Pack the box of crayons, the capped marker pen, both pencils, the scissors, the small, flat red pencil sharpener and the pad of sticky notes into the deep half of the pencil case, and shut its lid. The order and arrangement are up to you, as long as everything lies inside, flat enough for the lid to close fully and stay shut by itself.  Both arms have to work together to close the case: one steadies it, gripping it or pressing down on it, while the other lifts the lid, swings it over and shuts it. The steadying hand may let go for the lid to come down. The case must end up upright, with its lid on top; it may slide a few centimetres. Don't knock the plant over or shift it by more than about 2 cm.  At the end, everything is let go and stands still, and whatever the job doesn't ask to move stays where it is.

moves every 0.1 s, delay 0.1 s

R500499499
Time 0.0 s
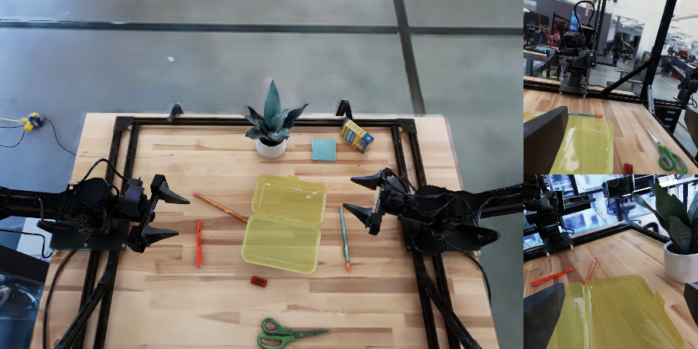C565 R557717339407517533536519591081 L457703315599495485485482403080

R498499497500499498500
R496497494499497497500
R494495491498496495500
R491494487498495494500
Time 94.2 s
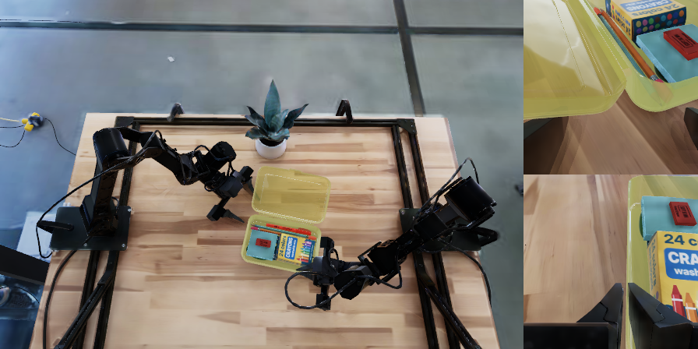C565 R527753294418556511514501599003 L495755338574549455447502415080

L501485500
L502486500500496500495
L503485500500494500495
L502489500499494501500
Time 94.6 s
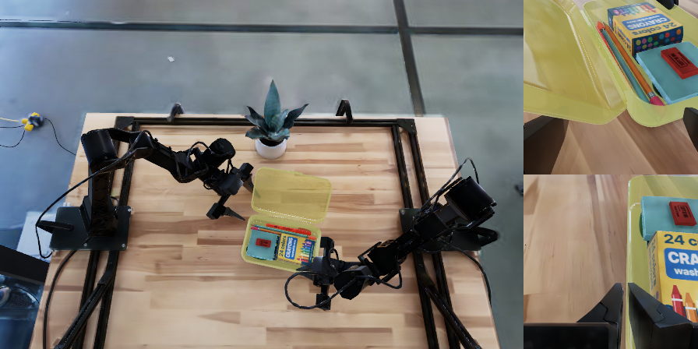C565 R527753294418556511514501599003 L495749338576549457450502414077

L503488501500492500492
L504488500500489500492
L505487500499487500488
L504487500499487500492
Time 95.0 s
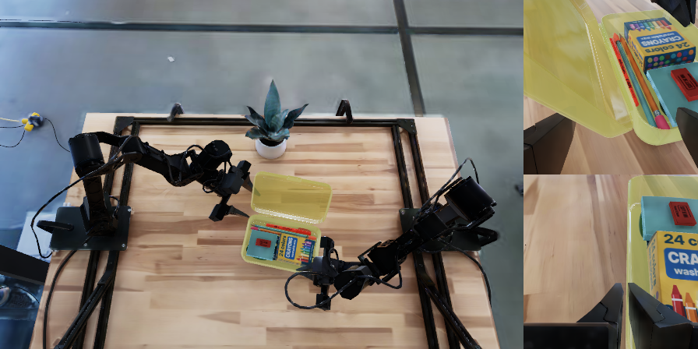C565 R527753294418556511514501599003 L497744338581549467461502408067

L503486498499489500487
L502487495500490500491
L502492496500494500495
L500494494500496500491
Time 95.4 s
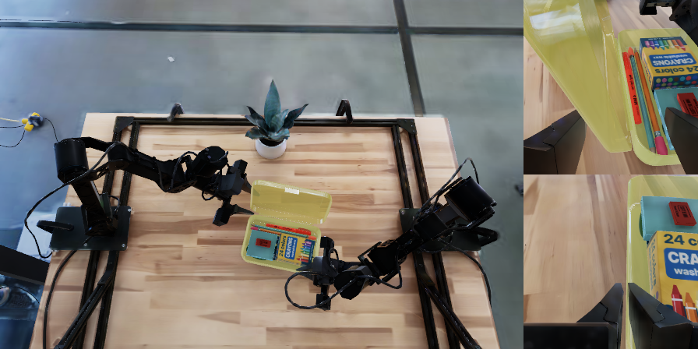C565 R527753294418556511514501599003 L498739337585549479475502403053

L498492491499497500491
L498491487500497500494
L499494492500497500500
L498497493502499500500
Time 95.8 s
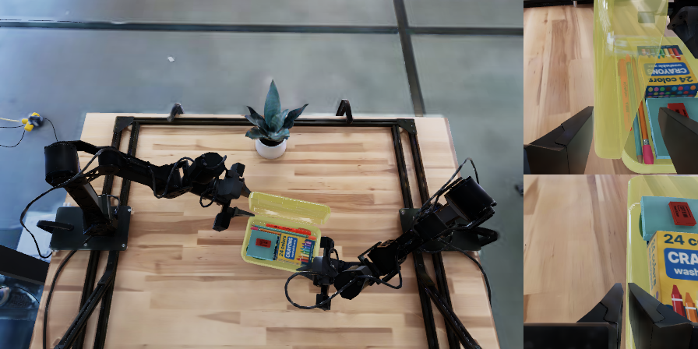C565 R527753294418556511514501599003 L498736333585549483480502402044

L498497491504500499500
L499500487509504498511
L499504487514506497511
L499503492510505498507
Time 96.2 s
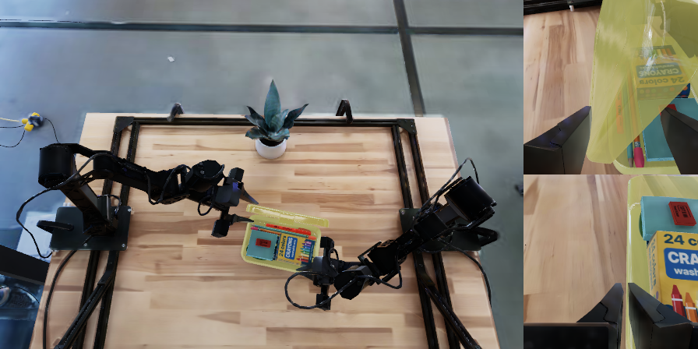C565 R527753294418556511514501599003 L498735329586549485477510403050

R500500499500500500514 L500502495506503499505
R500500500500500500505 L500502496505503499505
R500500500500500500511 L500503496506503499506
R500500500500500500507 L499503495506503499500
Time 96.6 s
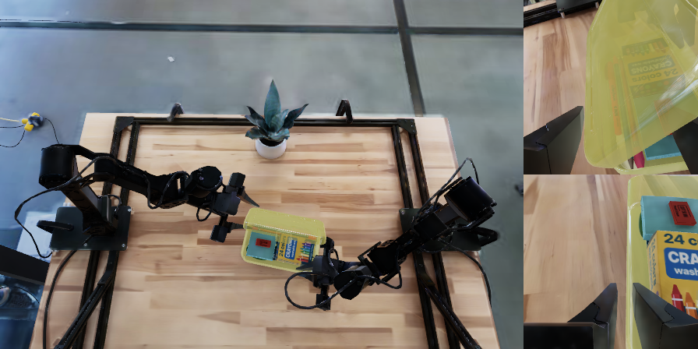C565 R527753294418556511514501599009 L498736327586548485472521406059

R503498499500500500510 L500502497504502499500
R505496499500500500506 L500502497504502499500
R508494499 L500502497504502500506
R510492498 L500503496504502500506
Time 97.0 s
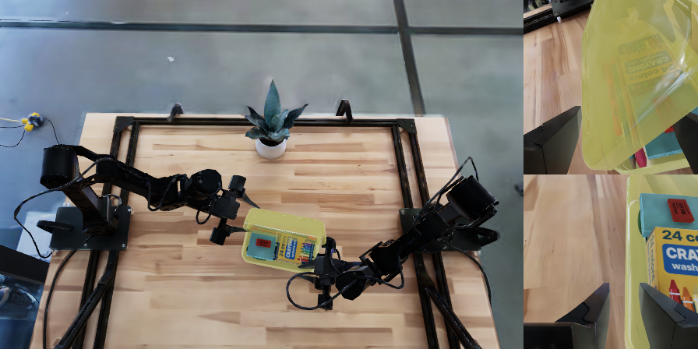C565 R529753294418557511514501599019 L498737326586548485469527409062

R511491497 L500502497503502499500
R510490498 L500503497503502499500
R511490498 L499504496504502500500
R508493499 L499502497
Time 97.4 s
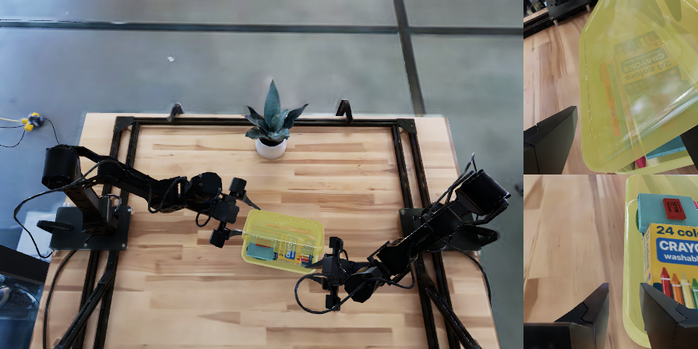C565 R533750293418557511514500599019 L498738324586548485467532411067

R508493499 L500502497503501500509
R510491498 L500503497503501499509
R512490498 L500504495504502499505
R511491498 L500503496504502499500
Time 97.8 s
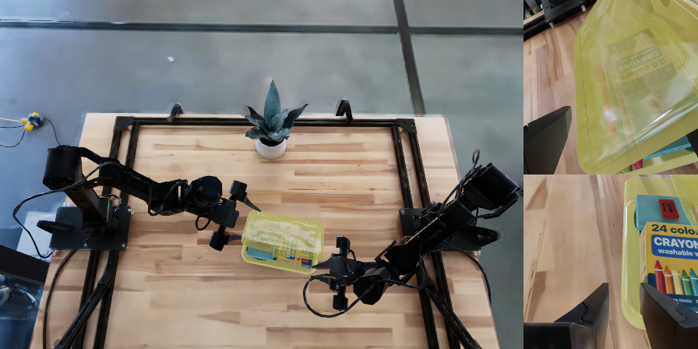C565 R537748293418556511513500599019 L498739323586548486465536413075

R511492498500500500510 L499504495504502500500
R511491498500500500510 L498505495503502500500
R507493498499500500507 L498504496
R507492498499500501517 L497506495502501500500
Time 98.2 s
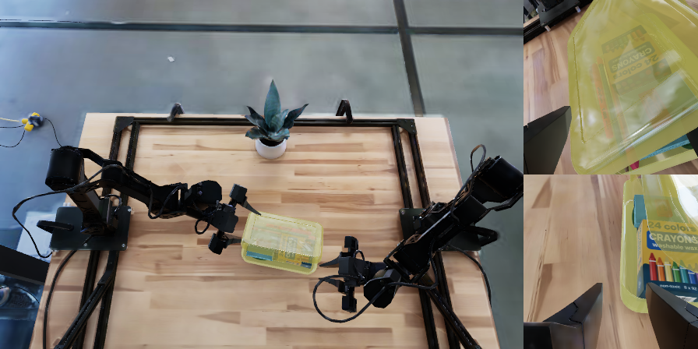C565 R542745292418557511513500599028 L497741321586548485463540416075

R510492498500500501516 L496507493503501499500
R509492498500500501509 L495508493503501500500
R506493498499500500513 L494505496502501500505
R506494499499500500512 L492505498501501500505
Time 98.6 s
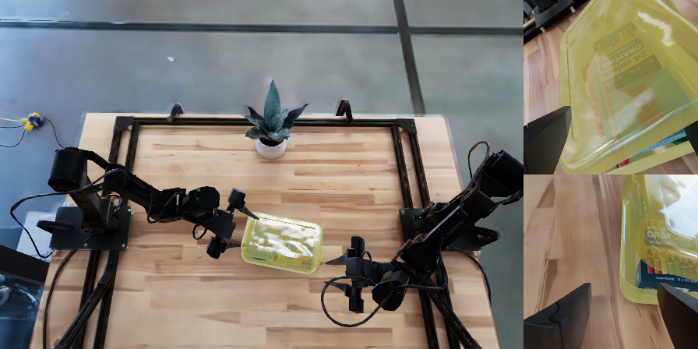C565 R545743292418557511513500599046 L496743319586548486462543418076

R505495498500500501525 L490504500
R503495499500500501519 L489503502
R502496500499500501512 L489503501
R502496499 L490502501
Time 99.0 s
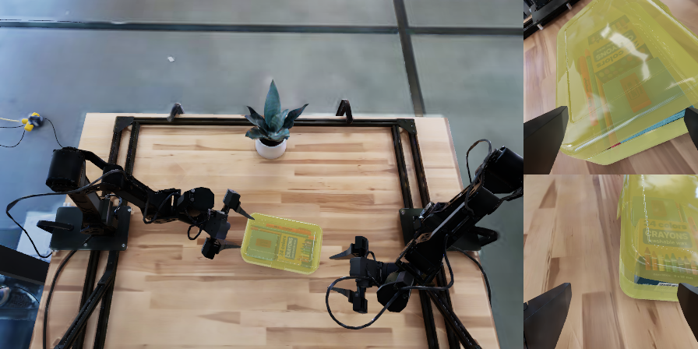C565 R547741292418557511513500599072 L492744319586549486462544419080

R502497499 L492502501
R502496498500500500506 L494499501
R503496499500500500506 L494498502
R503495498 L494497502
